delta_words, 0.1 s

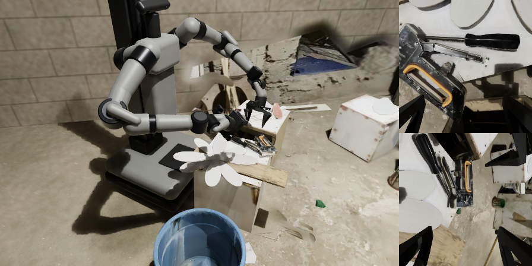R 170 563 850, 59 61 53, 65 -75 15, 67. L 279 642 1026, -19 91 -38, -79 9 61, 81. Base. Camera 1064, 0 56 83, 100 0 0

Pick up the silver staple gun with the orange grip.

R right 1 up 8 near 3 tipaway 2 ccw 2 tipright 5 open 1 L right 7 near 3 ccw 9 tipleft 1 open 1 B500500500
